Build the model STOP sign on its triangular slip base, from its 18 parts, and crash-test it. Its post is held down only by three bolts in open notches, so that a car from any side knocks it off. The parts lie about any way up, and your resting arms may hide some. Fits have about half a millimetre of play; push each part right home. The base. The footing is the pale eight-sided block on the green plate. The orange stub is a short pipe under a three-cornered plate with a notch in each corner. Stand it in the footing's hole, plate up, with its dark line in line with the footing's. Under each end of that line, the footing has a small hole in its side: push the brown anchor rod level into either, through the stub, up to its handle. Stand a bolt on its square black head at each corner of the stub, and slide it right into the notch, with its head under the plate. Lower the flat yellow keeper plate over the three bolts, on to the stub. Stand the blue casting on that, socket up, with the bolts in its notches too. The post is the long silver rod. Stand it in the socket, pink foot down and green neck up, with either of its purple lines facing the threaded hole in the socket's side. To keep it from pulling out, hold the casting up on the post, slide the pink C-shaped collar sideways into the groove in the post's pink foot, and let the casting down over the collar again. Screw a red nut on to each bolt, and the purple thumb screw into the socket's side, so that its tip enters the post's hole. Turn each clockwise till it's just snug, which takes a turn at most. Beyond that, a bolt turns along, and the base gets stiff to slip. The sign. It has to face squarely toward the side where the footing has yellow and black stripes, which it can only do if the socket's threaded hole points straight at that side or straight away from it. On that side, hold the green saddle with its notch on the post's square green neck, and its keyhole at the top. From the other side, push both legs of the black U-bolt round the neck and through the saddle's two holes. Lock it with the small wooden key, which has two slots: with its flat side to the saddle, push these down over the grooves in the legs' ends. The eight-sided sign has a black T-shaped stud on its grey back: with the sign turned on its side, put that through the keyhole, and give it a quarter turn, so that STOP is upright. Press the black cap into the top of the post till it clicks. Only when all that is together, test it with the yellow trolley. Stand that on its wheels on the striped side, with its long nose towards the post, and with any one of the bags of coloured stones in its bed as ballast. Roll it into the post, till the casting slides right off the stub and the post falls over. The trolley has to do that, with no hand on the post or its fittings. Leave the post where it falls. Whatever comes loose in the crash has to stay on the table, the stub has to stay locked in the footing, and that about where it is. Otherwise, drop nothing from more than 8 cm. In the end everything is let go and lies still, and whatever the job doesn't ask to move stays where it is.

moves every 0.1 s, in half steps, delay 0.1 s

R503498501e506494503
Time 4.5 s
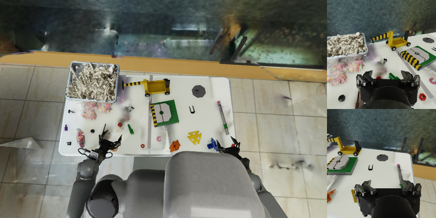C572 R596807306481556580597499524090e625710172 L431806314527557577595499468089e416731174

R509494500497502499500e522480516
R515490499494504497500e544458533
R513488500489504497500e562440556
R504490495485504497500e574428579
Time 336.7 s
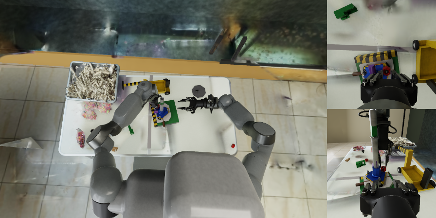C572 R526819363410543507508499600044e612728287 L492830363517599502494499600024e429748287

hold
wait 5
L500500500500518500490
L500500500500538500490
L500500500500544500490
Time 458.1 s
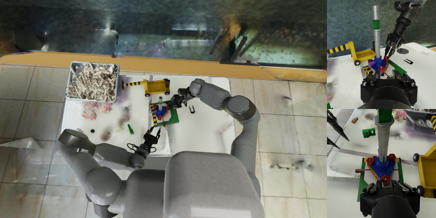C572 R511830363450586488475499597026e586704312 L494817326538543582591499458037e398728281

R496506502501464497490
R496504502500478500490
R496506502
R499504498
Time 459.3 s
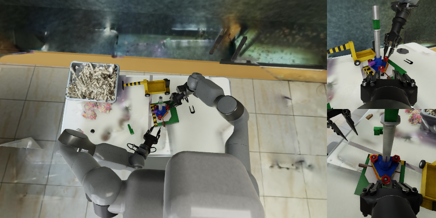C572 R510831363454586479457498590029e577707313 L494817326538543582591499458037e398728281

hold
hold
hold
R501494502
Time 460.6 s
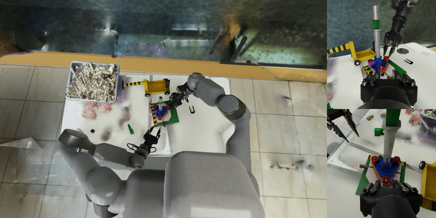C572 R510828362454586479456499590032e579704313 L495817325540544580589499455037e397726282

R533462512509508491488 L486474539494546523500
R532484506518514482488 L494472537494548523500
R523526488514510484482 L488478547494548523500
R516556487511508487488e512516494 L485484557494546523500
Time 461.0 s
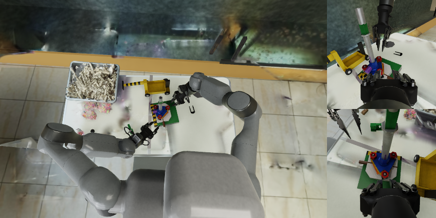C572 R516824365460591489463494593021e586696313 L494814330557556560568509427037e390709284

R511558487506506490490e506530495 L480490571497546524500
R500538482501504497495 L480494575496546522500
R497516495 L478498579497546524500
R498506496 L476500580495548525500
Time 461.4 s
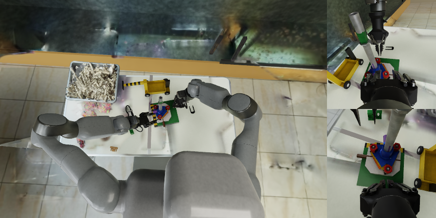C572 R518833364465593495466492594009e587698313 L492813341564569534536512407037e391696290

L478504579495548525500
L475506583498546526500
L477512573497546524500
L479514565495546525500
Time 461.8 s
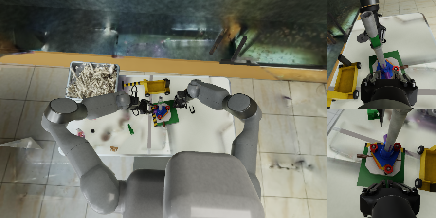C572 R518833364465593495466492594009e587699312 L490814353559580507498510401037e404690303

Re511512494 L481520555495546525500
Re511514494 L484522551497546524500
L486530539496540522500
L491532530497534520500
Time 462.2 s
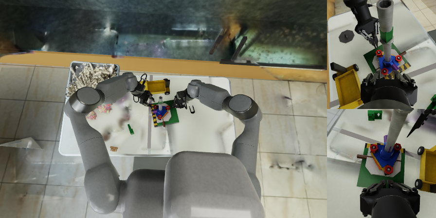C572 R518833363464593495466492594009e588700312 L488818362544589485463503407037e422691314

L498534514499518512500
L505536504500504504500
L503530496
L505520497
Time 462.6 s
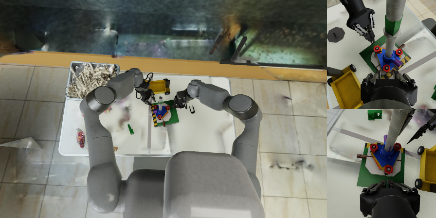C572 R518833364465593495466492594009e588700312 L488824364536591479453498412037e433697318

L503508501
Re507508496 L502504499
Re507508496
hold
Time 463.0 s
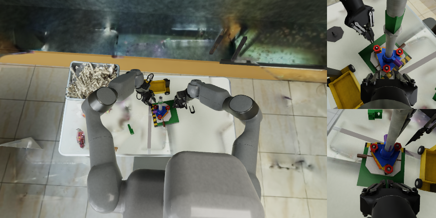C572 R518833364465593495466492594009e589701312 L488826364536591479453498412037e434698318

hold
hold
L505510497
L507516496
L506518495
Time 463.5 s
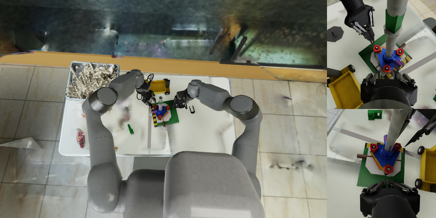C572 R518833364465593495466492594009e589701311 L489827364536591479453498412037e435699318

L504512498
L504510498
L504512498
L504514498
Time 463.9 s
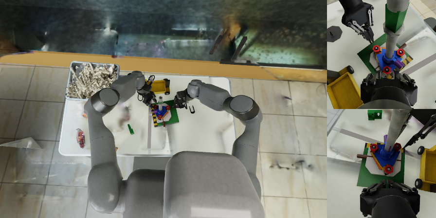C572 R518833364465593495466492594009e589702311 L490829363536591479453498412037e436701318

L504514498
L502508499
L500502500501502502463
L500500500501502502463
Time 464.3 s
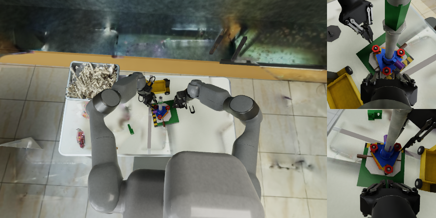C572 R518833364465593495466492594009e589702311 L490831362535591479453498412032e437703318

L501498502500500500474e494504497
L501498502500500500476e492506497
L501498502500498500476
L501498502500500500476
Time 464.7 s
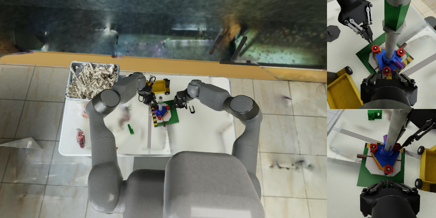C572 R518833364465593495466492594009e589702311 L491831362535591479452498412025e437703317

hold
hold
hold
hold
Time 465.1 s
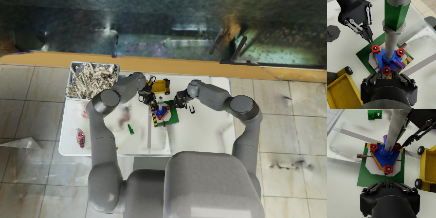C572 R518833364465593495466492594009e589702311 L491831362535591479452498412025e437703317

L503500501
L504500500
L507500501
L509500500
L512500501
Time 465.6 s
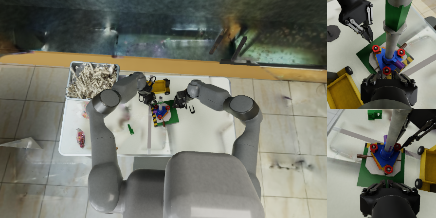C572 R518833364465593495466492594009e589702311 L491831362535591479452498412025e437704317

L512500498
L512500498
L515500499
L517500498
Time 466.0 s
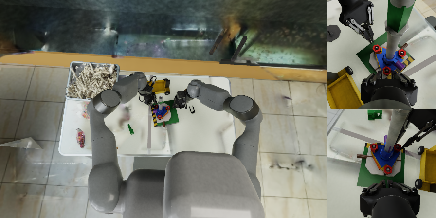C572 R518833364465593495466492594009e589702311 L491831363534592479452498412025e437704317

L517500498e496508497
L513500495e494508497
L509500495
L506500495
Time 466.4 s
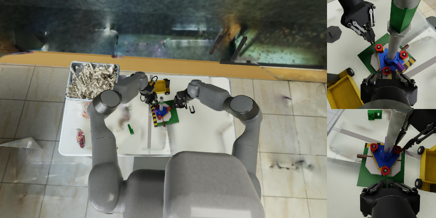C572 R518833364465593495466492594009e589702311 L493831363535592480452498412025e437705317

L506500495
L506500495
L504500495
L504500495
L505500497
L505500497
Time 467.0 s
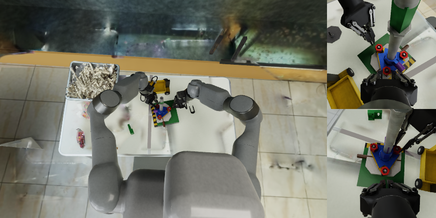C572 R518833364465593495466492594009e589702311 L493831363535592479452498412025e437705317

L504500498
hold
hold
hold
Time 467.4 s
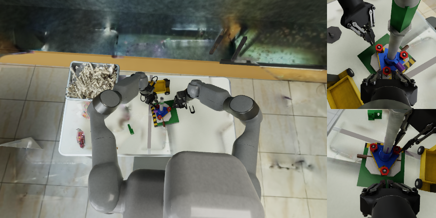C572 R518833364465593495466492594009e589702311 L494831363535591479452498412025e437705317

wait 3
R496510493499506498500 L500500500500500500514
R495520487497514499500 L500500500500500500511
R491522482496512502500 L490466503500498500509
R495520487498508501500 L470434511
R496512493 L472400516503490501500
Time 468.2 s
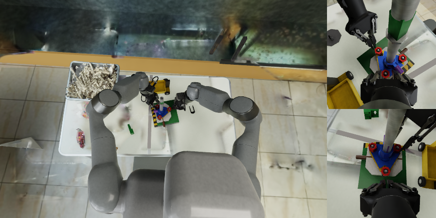C572 R518837362465594497473493596009e589704311 L494827362536591478452498412034e435702317

R495510496 L488390506503486501500
R496506497 L494386497503486501500
R496504500 L495384494502484499500
R496502500 L492390493502482499500
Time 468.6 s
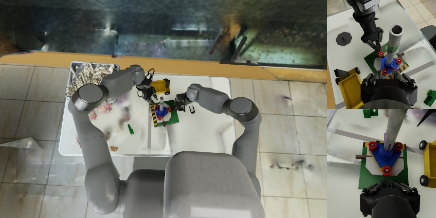C572 R518838361465594497474494596009e589705310 L492806363537591483461498408034e423686315

R496500500 L488396490501480502500
R496500500e504510495 L481422476501468502500
R496500500e506512495 L472444467502456499500
L468502456500456500500
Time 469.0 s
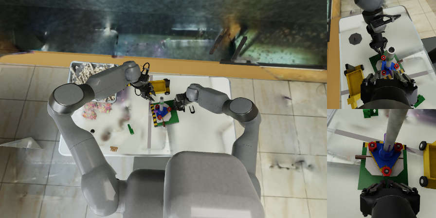C572 R517838362465594497474493596009e590706310 L489787360540591491482499402034e411675308

L475544461500460500500
L483586468498470501500
L484606481498478501500
L487614489501482502500
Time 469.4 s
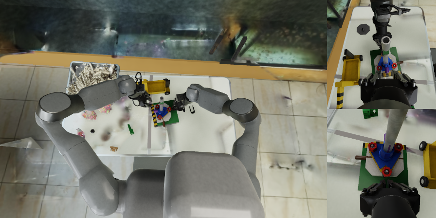C572 R517839361465593497474493596009e590706310 L486797354542591502507499400034e402679302

L485616497501484502500
L492606497499486503500
L490600503499486503500
L498580505501492502500
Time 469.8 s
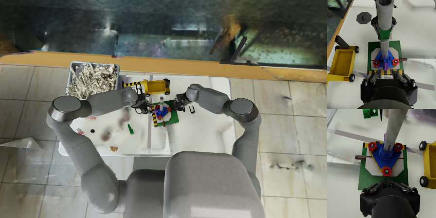C572 R517839361465594497474493596009e590706310 L486819352541591506518499402034e405692305

L499570507
L506552512
Re506510495 L504546512
Re506510495 L499534512
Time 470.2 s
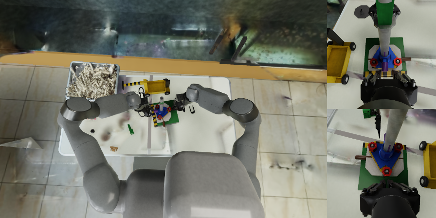C572 R518839362465594497474493596009e590707310 L489831352541591507519498402034e411700307

L496526509
L494514510
L493510508
L493506508
